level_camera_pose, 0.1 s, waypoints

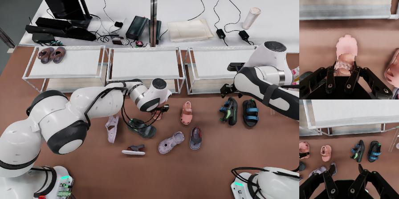R 430 764 407, 0 100 -1, 100 0 0, 85. L 44 993 409, 0 100 0, 100 0 1, 57. Camera 1012, 0 89 46, 100 0 0
R608691352500600499600500500085 L511748352500600500600500501057

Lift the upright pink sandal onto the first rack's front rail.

R608691352500600499600500501085 L509736353500600500600500502018
